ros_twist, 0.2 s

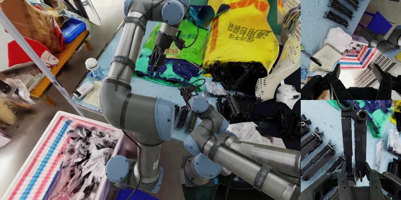R 356 -206 131, 47 -13 -87, 26 -93 28, 42. L 442 22 391, -37 38 -85, -93 -11 35, 74. Camera -120 48 1013, 51 -1 -86, -4 -100 -2

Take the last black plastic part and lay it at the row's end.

right_twist: {linear: {x: -0.246, y: -0.146, z: -0.150}, angular: {x: 0.58, y: 0.76, z: -1.40}}
right_gripper: {position: 0.002}
left_twist: {linear: {x: 0.000, y: 0.000, z: 0.000}, angular: {x: 0.00, y: 0.00, z: 0.00}}
left_gripper: {position: 0.075}
